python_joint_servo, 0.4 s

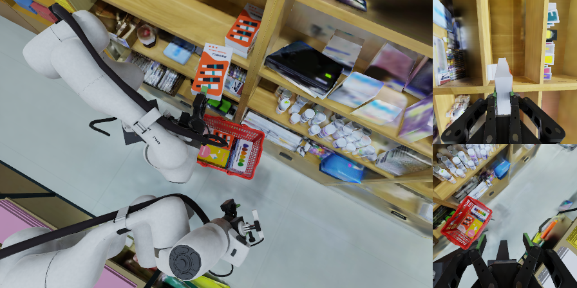R joints -3 -63 -7 -160 -3 126 -5, 348 -354 40, 48 0 -88, 1 -100 1, 90. L joints -45 -8 -23 -132 66 62 143, 344 123 112, 52 86 2, -1 -1 100, 31. Camera 287 -230 782, 6 22 -97, 96 -27 0
right.servo_j([-0.051, -1.107, -0.114, -2.800, -0.050, 2.194, -0.083])
right.gripper.move(0.090)
left.servo_j([-0.785, -0.146, -0.395, -2.299, 1.158, 1.075, 2.496])
left.gripper.move(0.031)

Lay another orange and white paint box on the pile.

right.gripper.move(0.091)
left.servo_j([-0.761, -0.276, -0.331, -2.437, 1.240, 1.229, 2.542])
left.gripper.move(0.000)
